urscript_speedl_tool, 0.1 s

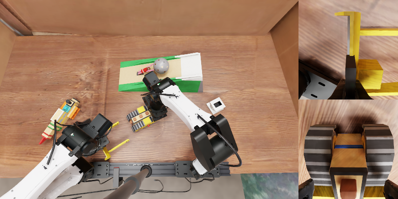R 8 772 206, -23 97 -11, 45 0 -90, 71. L -216 737 56, -5 100 5, 84 2 54, 8. Camera 850, 0 95 33, 100 0 0

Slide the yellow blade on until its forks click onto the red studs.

speedl(in_tool([0.000, 0.000, 0.000, 0.00, 0.00, 0.00]), a=5) # right
rq_move(46) # right
speedl(in_tool([0.000, 0.000, 0.000, 0.00, 0.00, 0.00]), a=5) # left
rq_move(255) # left
